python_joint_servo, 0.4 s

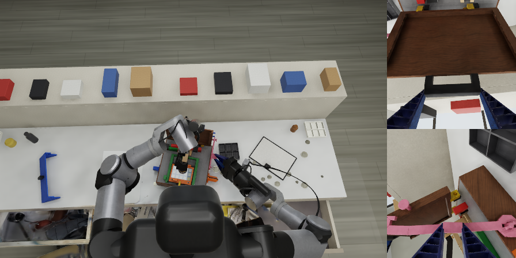R joints -12 -59 46 -101 -57 -12 9, 415 -160 111, 78 52 -34, -45 10 -89, 24. L joints -78 21 -42 -85 38 94 -141, 519 -35 277, 49 -10 -87, 22 98 1, 76. Camera -1 -26 1341, 42 -2 -91, -4 -100 1
right.servo_j([-0.201, -1.036, 0.802, -1.761, -0.995, -0.211, 0.157])
right.gripper.move(0.024)
left.servo_j([-1.360, 0.364, -0.736, -1.488, 0.663, 1.632, -2.465])
left.gripper.move(0.076)

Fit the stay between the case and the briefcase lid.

right.servo_j([-0.299, -1.087, 0.859, -1.754, -1.050, -0.138, 0.277])
right.gripper.move(0.000)
left.gripper.move(0.035)
